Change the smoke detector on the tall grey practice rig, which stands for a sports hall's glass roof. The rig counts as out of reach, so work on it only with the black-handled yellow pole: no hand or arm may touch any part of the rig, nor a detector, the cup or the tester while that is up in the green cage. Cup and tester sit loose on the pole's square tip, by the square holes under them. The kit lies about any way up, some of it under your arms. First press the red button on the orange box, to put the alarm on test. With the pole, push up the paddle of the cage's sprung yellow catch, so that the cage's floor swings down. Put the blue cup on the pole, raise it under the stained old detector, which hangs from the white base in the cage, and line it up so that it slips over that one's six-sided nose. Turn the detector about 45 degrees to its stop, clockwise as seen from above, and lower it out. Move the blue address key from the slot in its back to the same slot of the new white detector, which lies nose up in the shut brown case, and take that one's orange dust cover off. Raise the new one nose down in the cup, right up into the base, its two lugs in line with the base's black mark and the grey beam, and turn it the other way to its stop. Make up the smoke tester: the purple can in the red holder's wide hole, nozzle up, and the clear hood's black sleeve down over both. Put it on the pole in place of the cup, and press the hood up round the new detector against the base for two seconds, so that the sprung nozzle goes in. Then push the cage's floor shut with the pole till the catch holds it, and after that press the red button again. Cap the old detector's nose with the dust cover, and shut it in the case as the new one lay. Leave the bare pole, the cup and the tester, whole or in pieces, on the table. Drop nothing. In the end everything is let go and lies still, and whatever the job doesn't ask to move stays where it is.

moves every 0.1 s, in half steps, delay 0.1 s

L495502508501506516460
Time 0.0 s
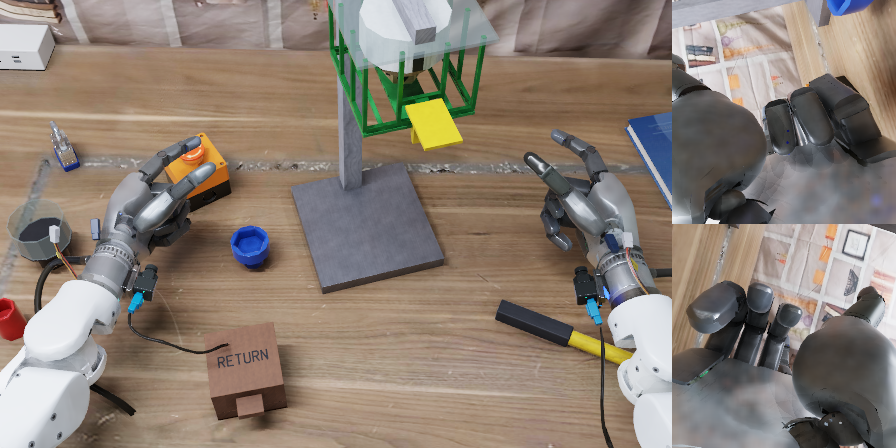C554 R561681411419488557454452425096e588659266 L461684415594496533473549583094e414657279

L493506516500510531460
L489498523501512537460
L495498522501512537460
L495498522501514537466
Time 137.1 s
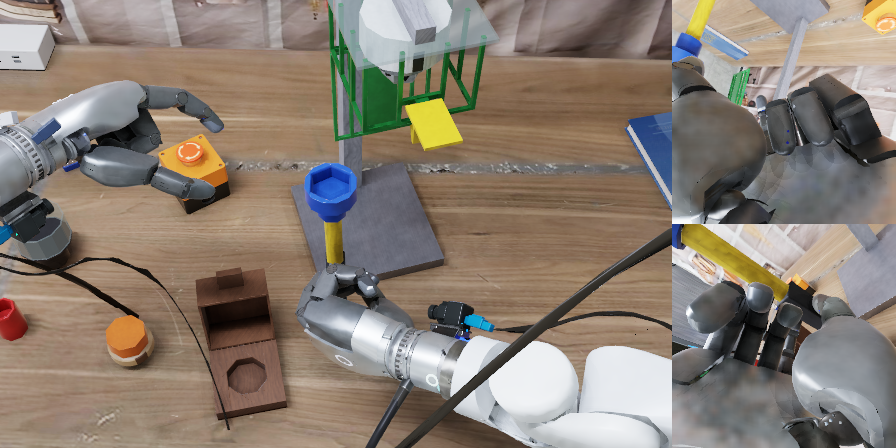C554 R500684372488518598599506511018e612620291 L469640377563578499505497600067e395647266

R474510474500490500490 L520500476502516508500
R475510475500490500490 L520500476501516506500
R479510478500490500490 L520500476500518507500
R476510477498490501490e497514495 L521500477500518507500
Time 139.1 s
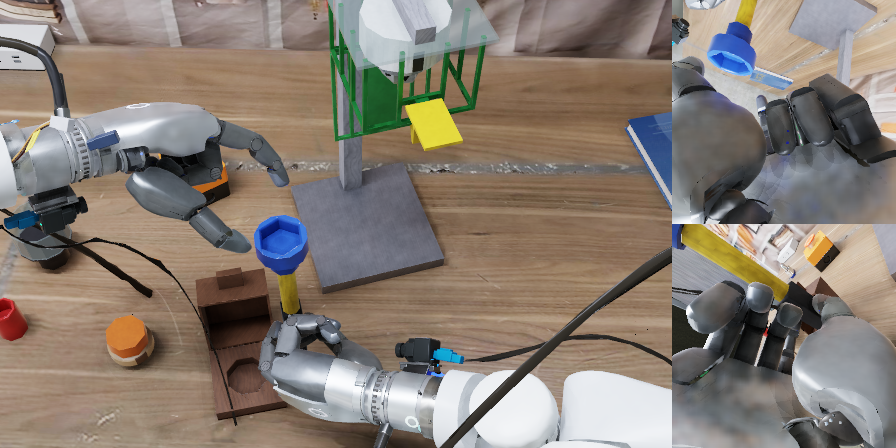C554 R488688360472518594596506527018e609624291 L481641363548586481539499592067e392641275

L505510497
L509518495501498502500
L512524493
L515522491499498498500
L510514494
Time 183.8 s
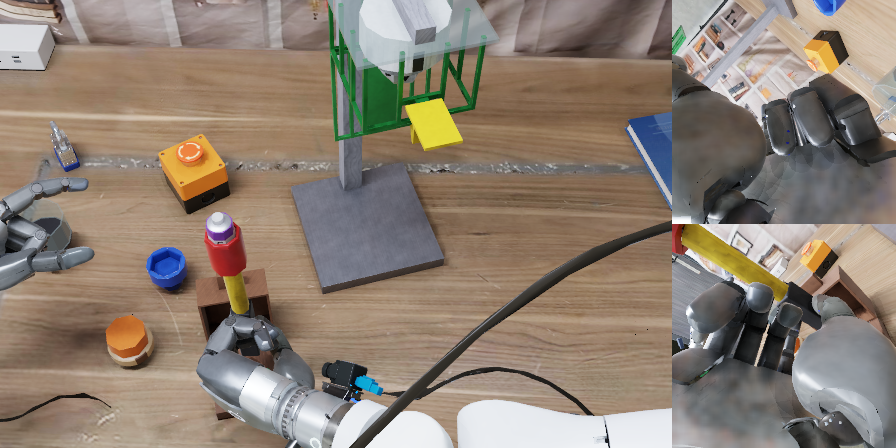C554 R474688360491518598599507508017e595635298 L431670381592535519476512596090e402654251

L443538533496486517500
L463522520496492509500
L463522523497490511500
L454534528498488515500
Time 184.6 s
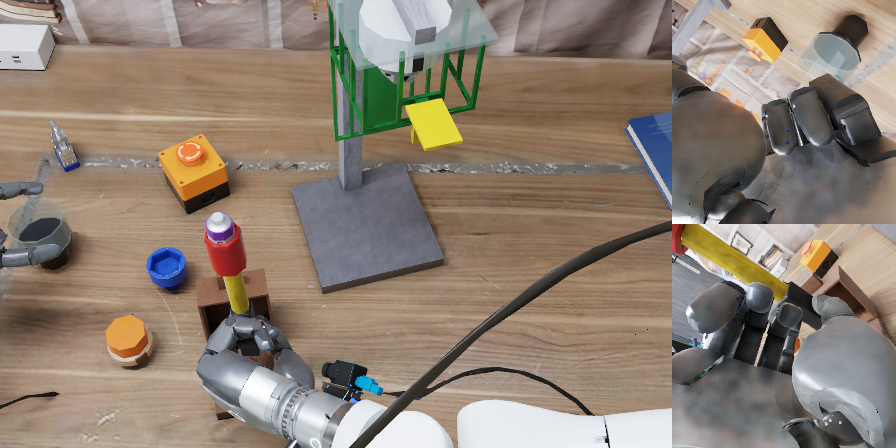C554 R474688360491518598599507508017e595635298 L414683390580553529460509591090e399652257

L480516513500496507500
L480516513500494507500
L481518512498494508500
L480516513497494507500
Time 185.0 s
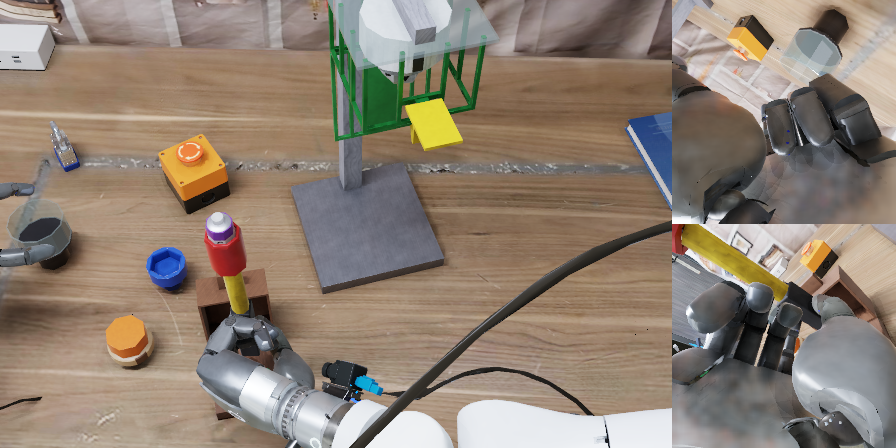C554 R474688360491518598599507508017e595635298 L410686392576557532457507590090e398651259

L478514514500494507500
L478516514500494507500
L477516512500494507500
L478516514500496507500
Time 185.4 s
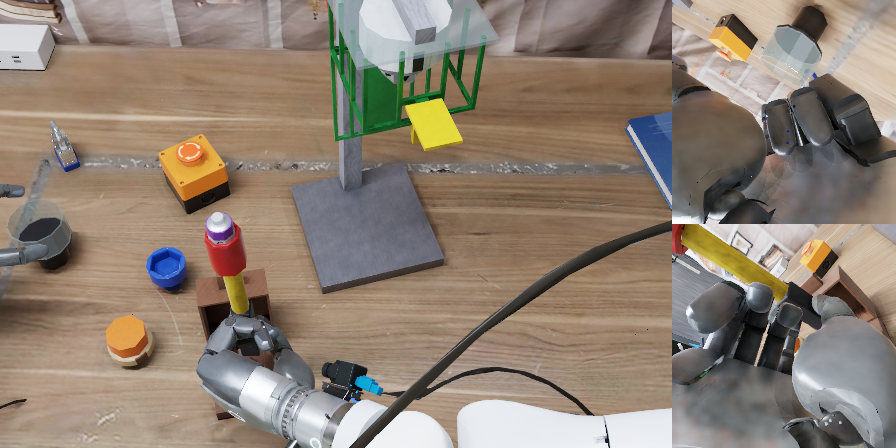C554 R474688360491518598599507508017e595635298 L406689395571561534453506588090e398651261

L478516514500496507500
L478516514500494507500
L480516513500494507500
L480516513500494507500
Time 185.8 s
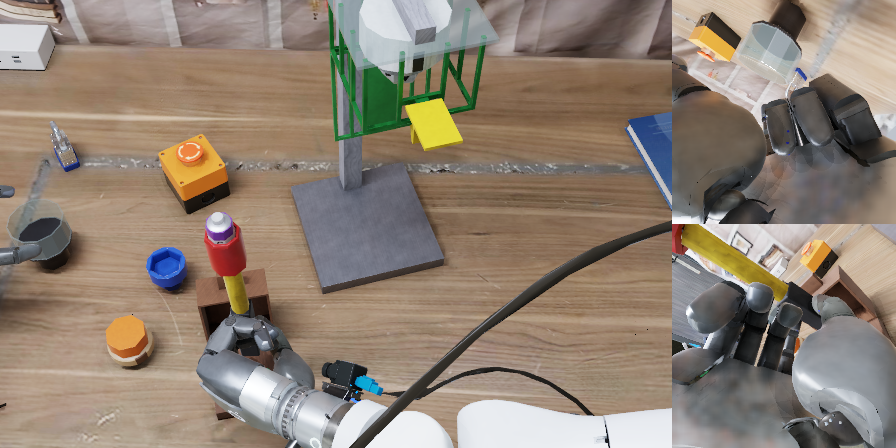C554 R474688360491518598599507508017e595635298 L402692397567565536450503586090e398650263

L479514511499494506500
L482512509499496506500
L485510509499496506500
L491504505
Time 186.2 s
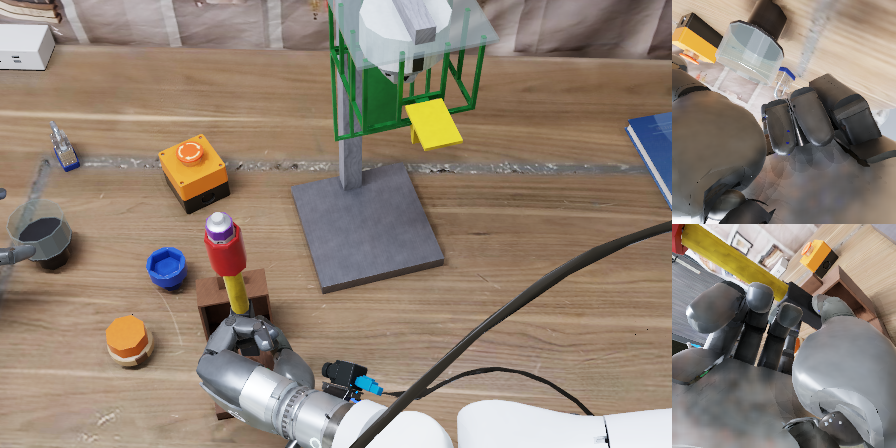C554 R474688360491518598599507508017e595635298 L398695399562568538447501585090e398650265

L493506504
L490508506499498503500
L488508507500496504500
L488506507
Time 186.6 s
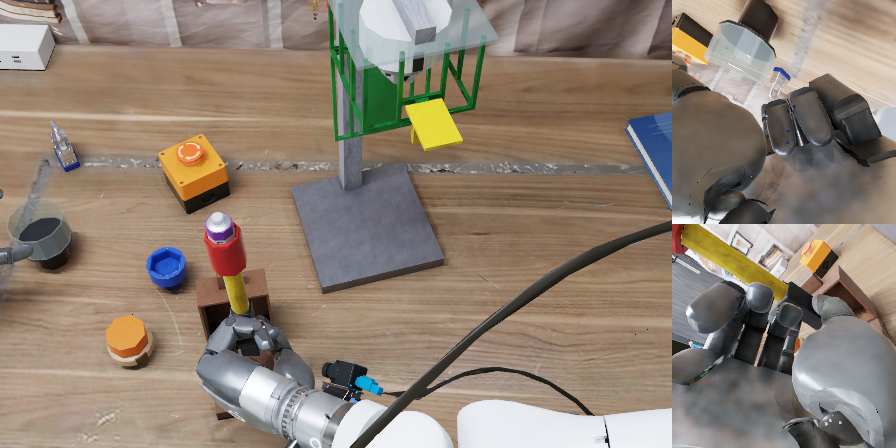C554 R474688360491518598599507508017e595635298 L397697400561570539446501584090e398650267

L493506504
L497502502
hold
hold
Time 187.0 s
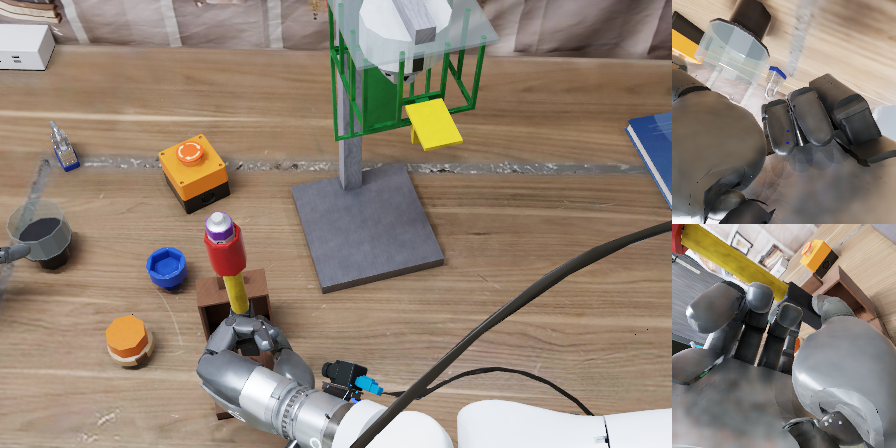C554 R474688360491518598599507508017e595635298 L395697401560570539445500583090e398650268

L507506507499502503500
L513514513499504503500
L517516516500506500500
L514518515
L515520512
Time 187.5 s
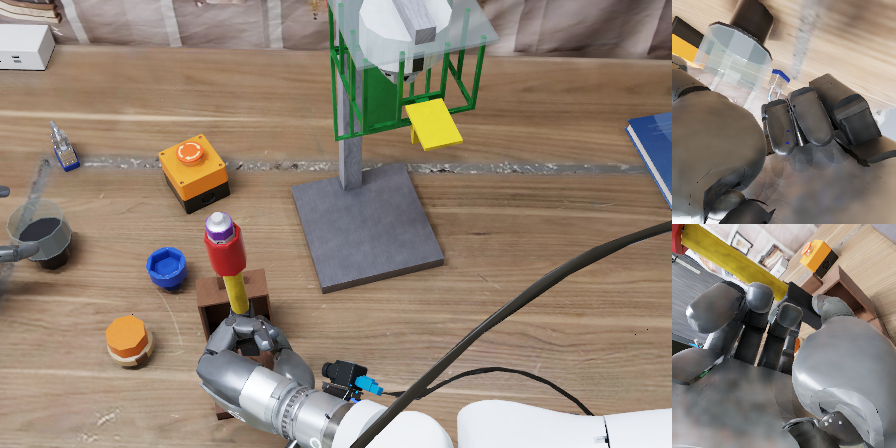C554 R474688360491518598599507508017e595635298 L398700404560571538447499585090e399650272

L515518509
L513514506500502500500
L507506503
L505506504
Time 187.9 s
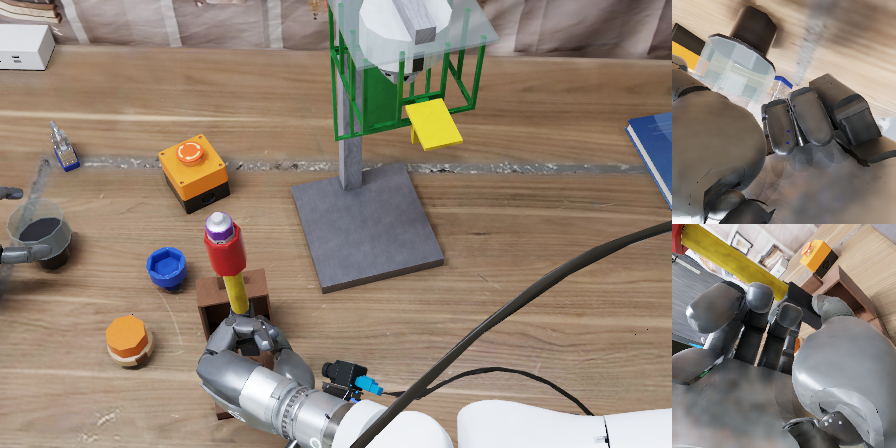C554 R474688360491518598599507508017e595635298 L400703405560571537448500586090e401650276

L508510505
L512512504
L510510505
L507506503
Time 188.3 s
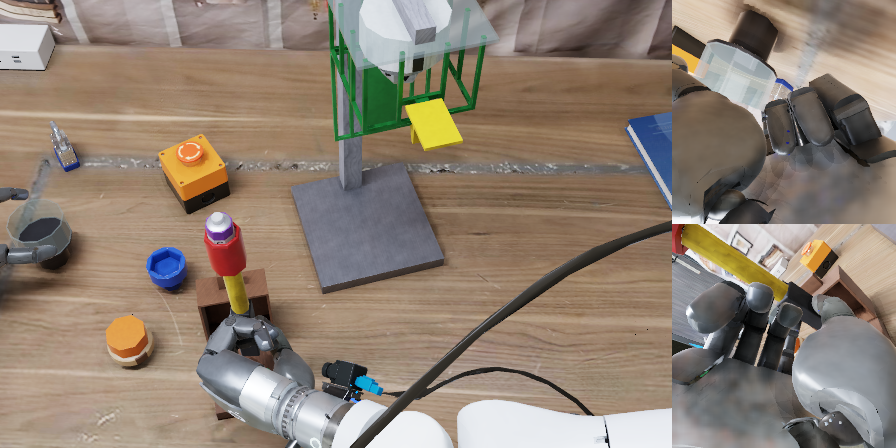C554 R474688360491518598599507508017e595635298 L401704406560571537448500586090e402650277

hold
hold
hold
L503500501499500498460
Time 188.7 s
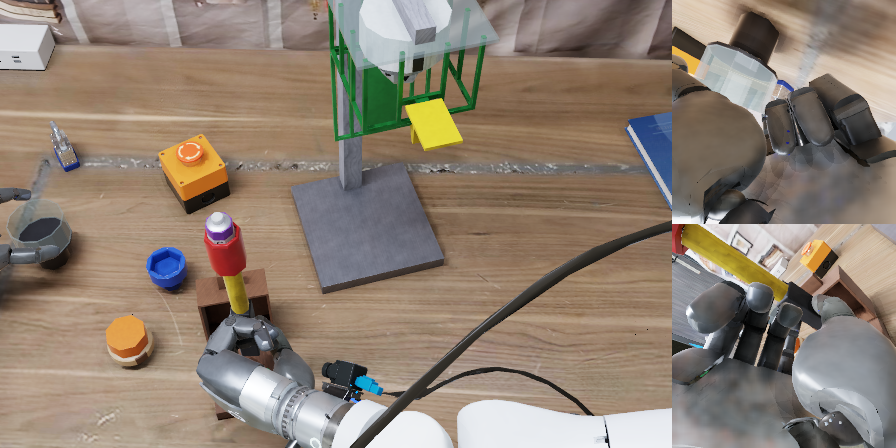C554 R474688360491518598599507508017e595635298 L402705406560571537448500586090e402650278

L500500500499500498460
L500500500500500500484
L500500500500500500484
L500500500500500500484
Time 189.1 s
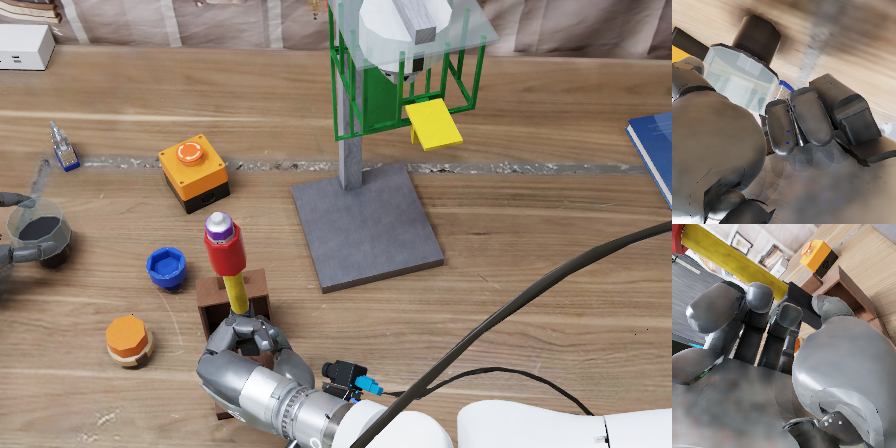C554 R474688360491518598599507508017e595635298 L402705406561571537448500586069e402650277

L500476500
L500452500
L500452500
L500468500
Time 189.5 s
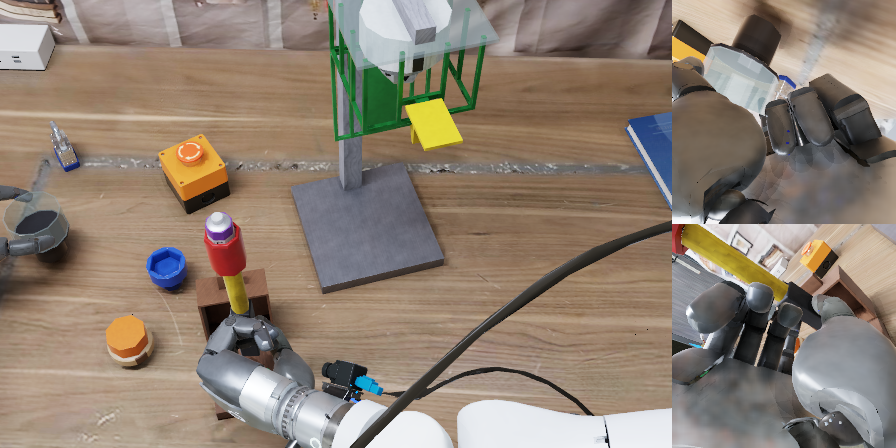C554 R474688360491518598599507508017e595635298 L402700406561571536448501585069e401650274

R498500501 L514466489500504500490
L527448479500508500490
R497500502501500502490 L535432476501510502490
L524454485501506502490
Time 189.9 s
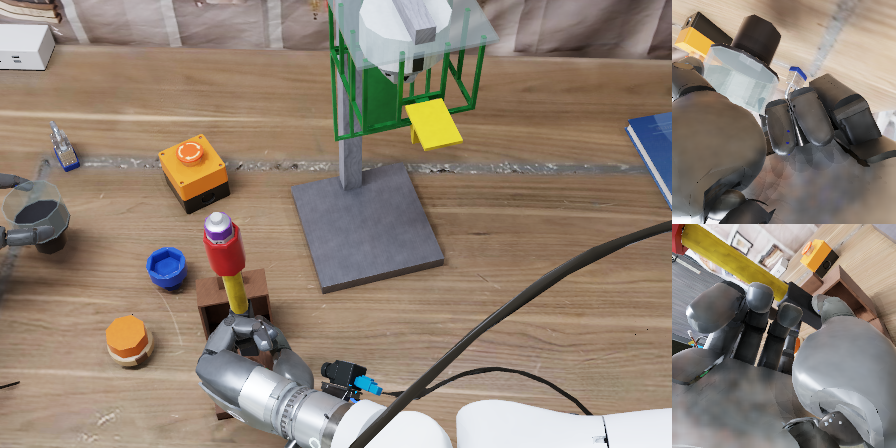C554 R474688360491518598599508508017e595635298 L406692404562571534451501587069e398650268

L526456484503506501490
L530450477500508500490
L536436475501510502490
L522454486503506501490
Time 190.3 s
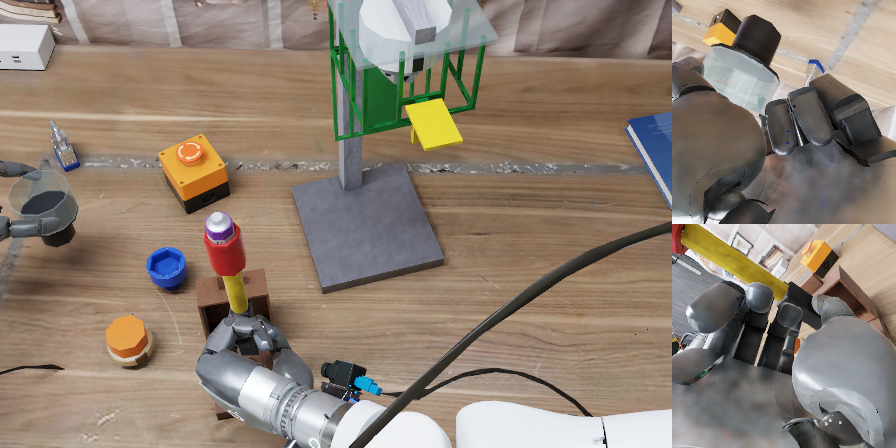C554 R474689360491517598599508508017e595635298 L411683400564571531455501589069e396648262

L523456484503506501490
L530450477500506500490
L538434474501510502490
L526454484501508502490
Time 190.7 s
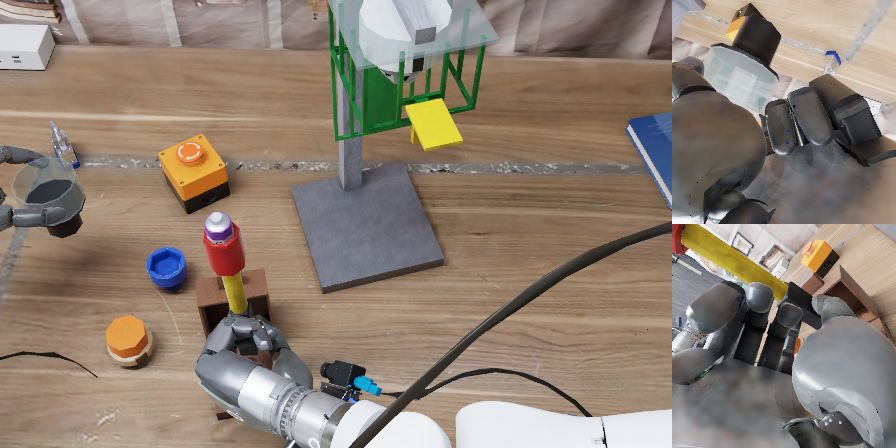C554 R474689360491517598599508508017e595635298 L417673396565570528459501591069e394647257

L521456485501506502490
L529450478500506500490
L539436476503510501490
L526456484501506502490e485482491
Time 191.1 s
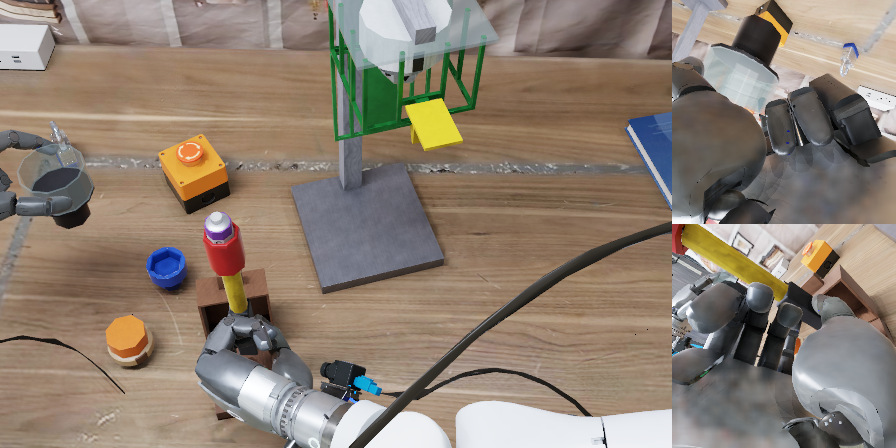C554 R474688360491517598599508508017e595635298 L423664393566570525464501593069e392644254

L523458484501506502490e485482491
L530450477500508500490
L538436474500510500490
L524456485501506502490
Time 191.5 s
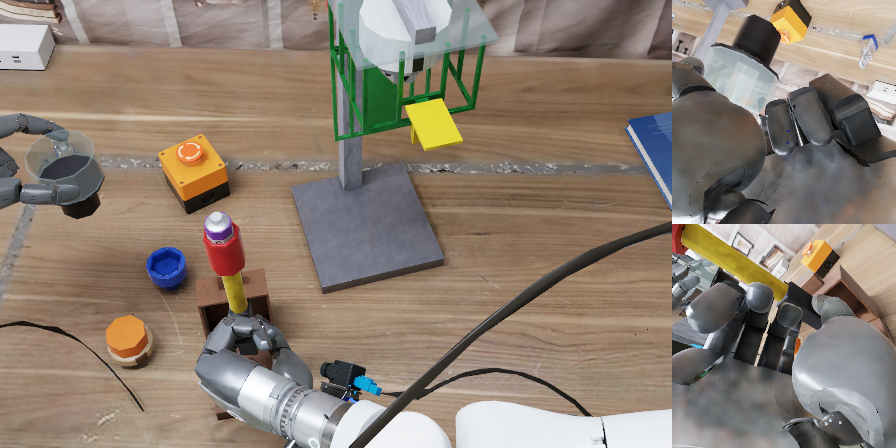C554 R474688360491517598599508508017e595635298 L429654389568570522469501595069e389642252

L524456485503506501490
L531450478500508500490
L538436474501510502490
L523456484501506502490
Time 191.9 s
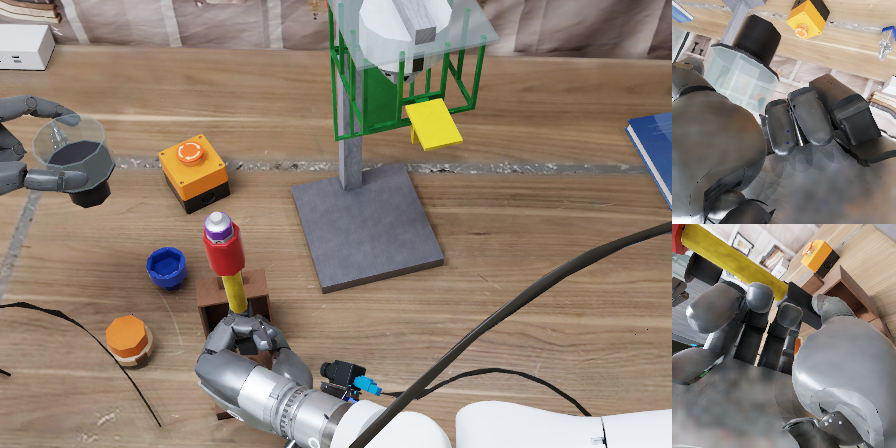C554 R474688360491517598599508508017e595635298 L434645385569570518473501596069e388639252

L524458483501506502490
L533452477500508500490
L541436475503510501490
L526458484501506502490
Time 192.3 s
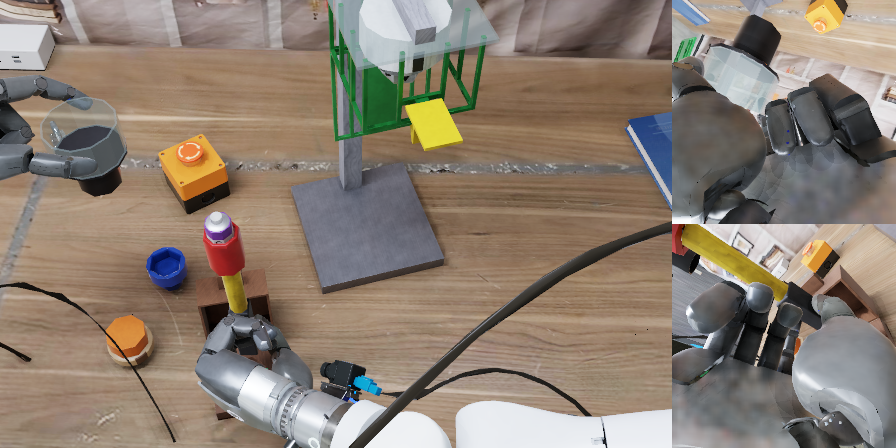C554 R474688360491517598599508508017e595635298 L440636381570570515478501598069e386637252

L529460482504506502490
L540454473501510502490
L550446467501512502490
L531462481503508501490
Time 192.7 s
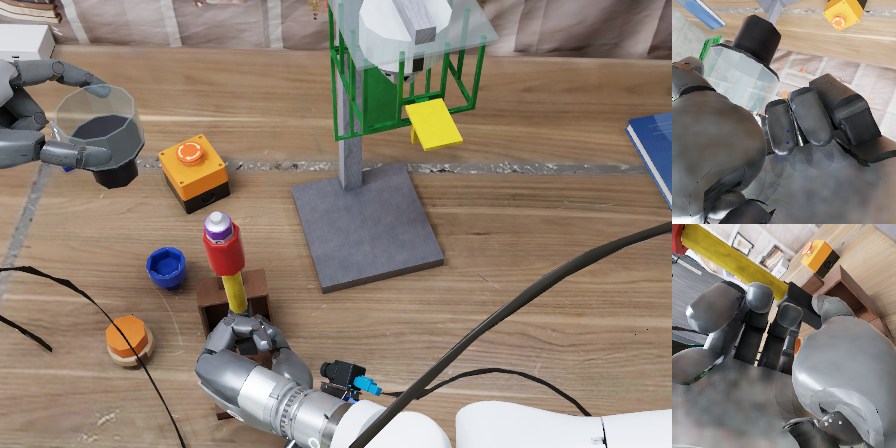C554 R474688360491517598599508508017e595635298 L447627377570570511484501599069e385636253

L520478487503506501490
L519484488
L526482484501506502490
L527482483501508502490
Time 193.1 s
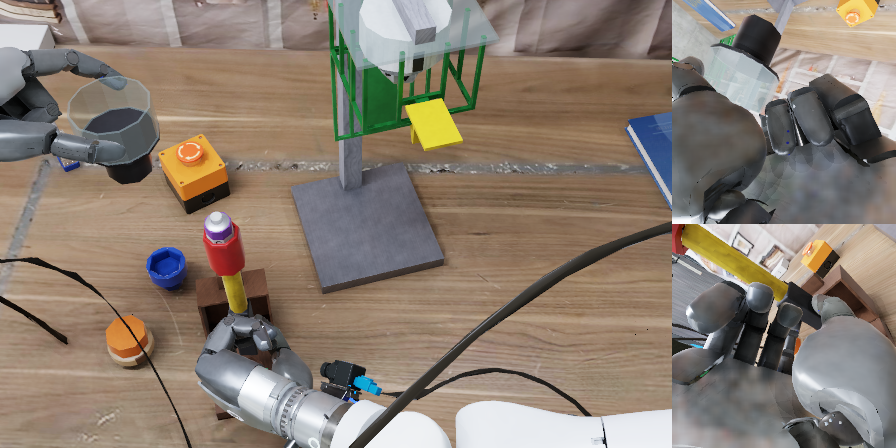C554 R474688360491517598599508508017e595635298 L451623374570570509487501599069e384634254

L524484483500506500490
L524486483500506500490
L527488483503508501490
L527490483503506501490
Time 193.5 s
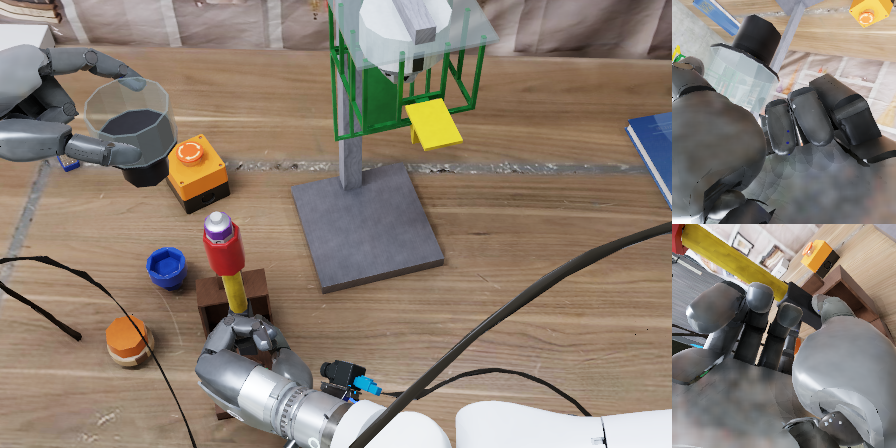C554 R474688360491517598599508508017e595635298 L456621371571570506491501600069e384634254

L531494481500506500490
L530496479500508500490
L528496480500508500490
L529496482500508500490
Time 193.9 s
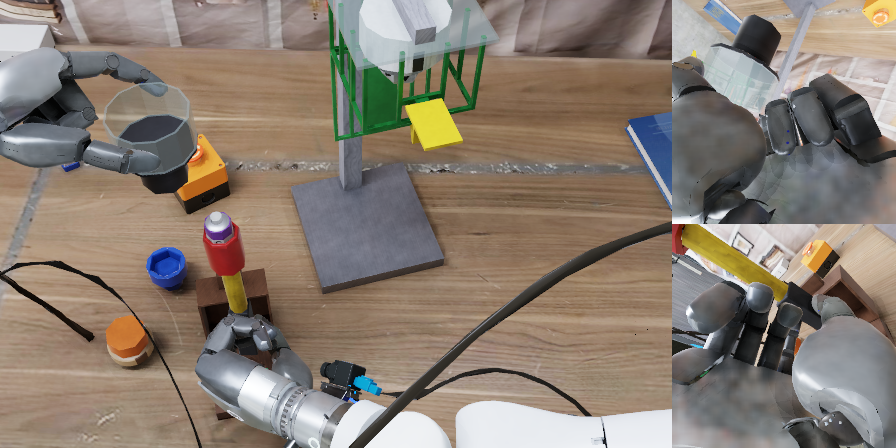C554 R474688360491517598599508508017e595635298 L461620367571570503496500600069e384634255

L529498482501506502490
L528498480501506502490
L528498480500508500490
L529500482500508500490
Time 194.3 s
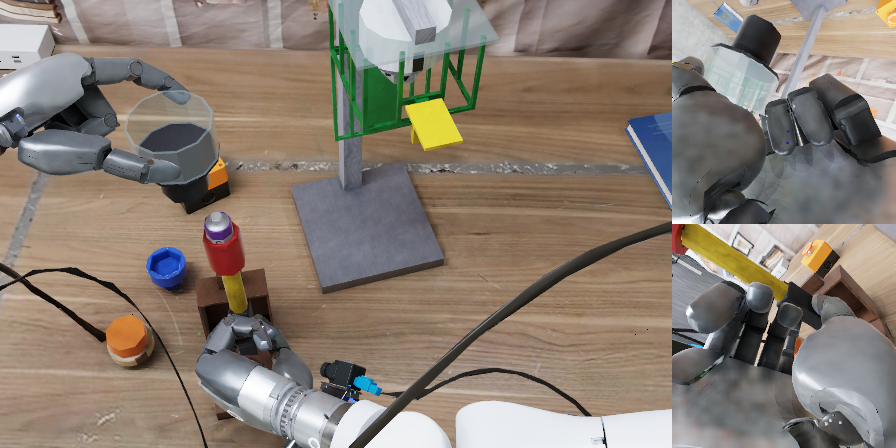C554 R474688360491517598599508508017e595635298 L466619364571570500500500600069e384634255

L519498488
L519498488
L519498488500504500490
L518500487
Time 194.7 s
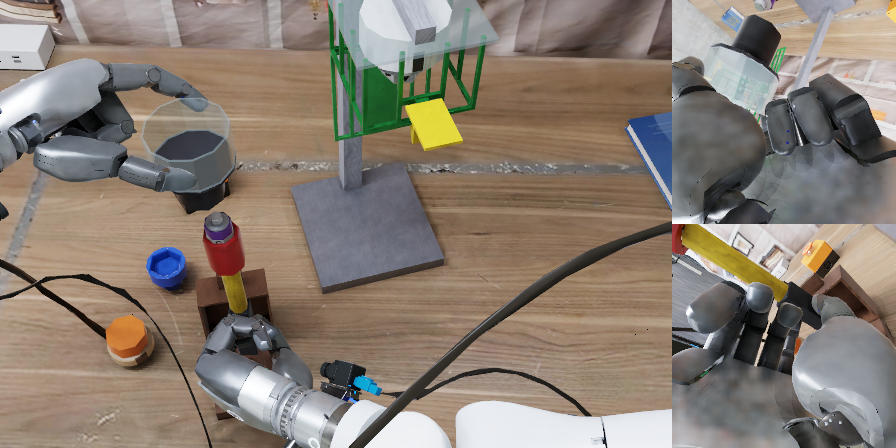C554 R474688360491517598599508508017e595635298 L470619362571570498503500600069e384634255

L512500493
L509506495
L507512496500502500490
L506514494
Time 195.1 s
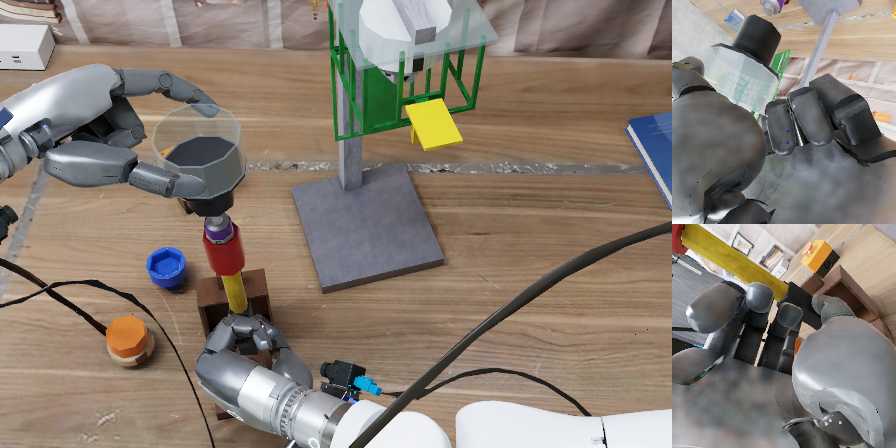C554 R474688360491517598599508508017e595635298 L472620361571571497504500600069e384634255

L505514497
L502508499
L502504499
hold
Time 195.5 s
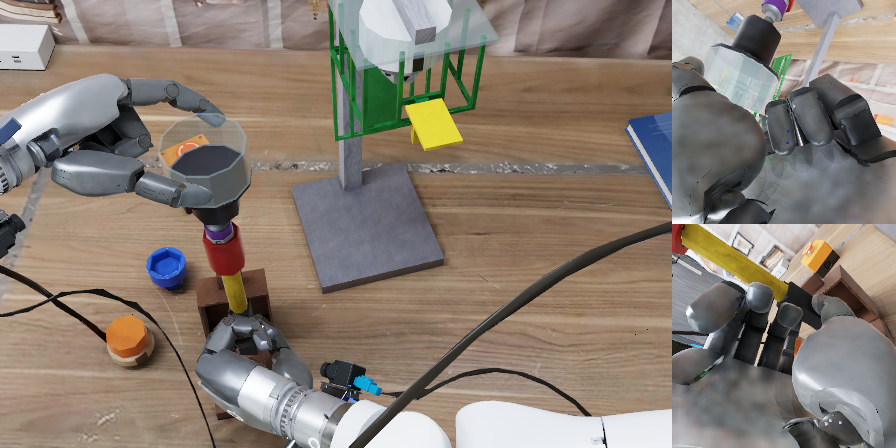C554 R474688360491517598599508508017e595635298 L473622360571570496505500600069e384634255

hold
L500510500
L500518500
L497524499499502498490
L497524499
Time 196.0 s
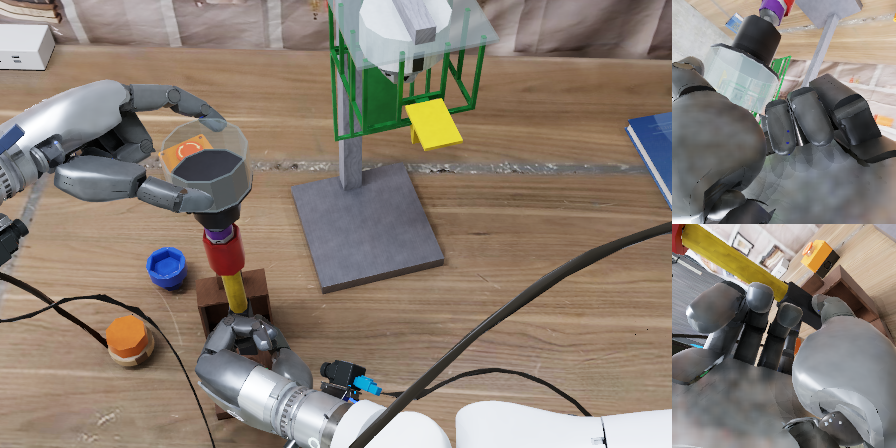C554 R474688360491517598599508508017e595635298 L473624360571570496505500600069e384635254

L497524502
L498524501
L500524500
L500524500
